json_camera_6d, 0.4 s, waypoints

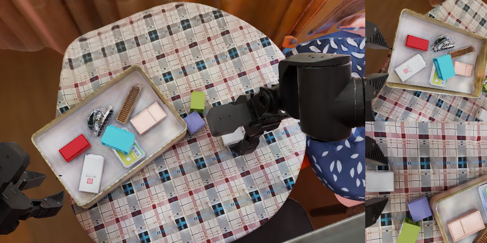R 112 28 964, -23 31 92, -29 -93 24, 58. L -260 131 828, 22 -2 97, 76 63 -16, 44. Camera 970, 0 -25 -97
{"right": {"position": [0.112, 0.028, 0.964], "rotation": [-0.927, 0.213, -0.310, -0.293, -0.925, 0.241], "gripper": 0.058}, "left": {"position": [-0.260, 0.131, 0.828], "rotation": [0.608, -0.779, -0.153, 0.762, 0.626, -0.164], "gripper": 0.044}}

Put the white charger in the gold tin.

{"right": {"position": [0.110, 0.032, 0.974], "rotation": [-0.928, 0.214, -0.306, -0.293, -0.925, 0.240], "gripper": 0.058}, "left": {"position": [-0.260, 0.131, 0.828], "rotation": [0.608, -0.779, -0.153, 0.762, 0.627, -0.164], "gripper": 0.044}}
